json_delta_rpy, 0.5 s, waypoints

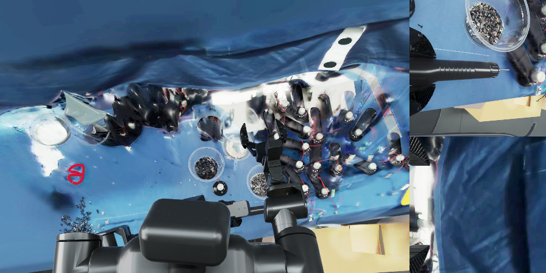R 481 -231 206, 95 12 -27, 14 -99 2, 105. L 167 -156 44, 8 -50 -86, -99 -14 0, 37. Camera 45 -29 1430, 29 -1 -96, -1 -100 1

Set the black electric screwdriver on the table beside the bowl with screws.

{"left": {"position": {"x": -5.9, "y": -14.2, "z": -14.1}, "rotation": {"roll": -0.2, "pitch": 0.3, "yaw": 0.1}, "grip": 0.00}}
